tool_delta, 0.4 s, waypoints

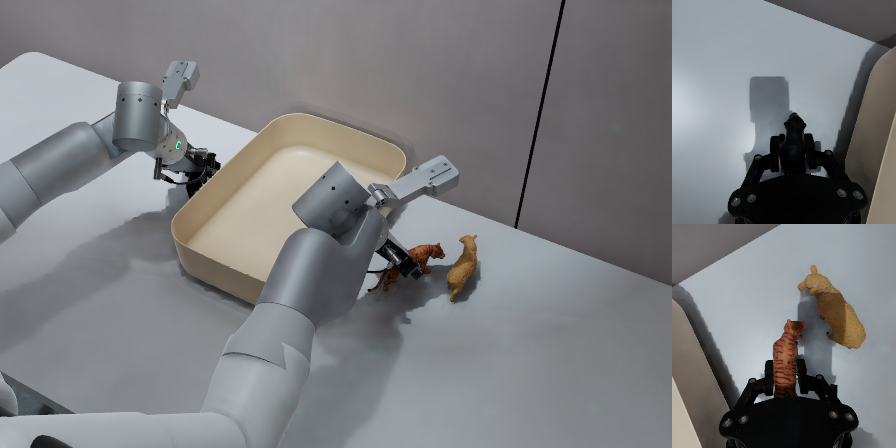R 103 891 840, 43 81 39, 55 11 -83, 24. L -222 892 1040, 16 82 55, 99 -10 -14, 27. Camera 931, 0 70 72, 100 0 0

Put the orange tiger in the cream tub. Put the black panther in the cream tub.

R519496473500500500485 L516502477500500500486
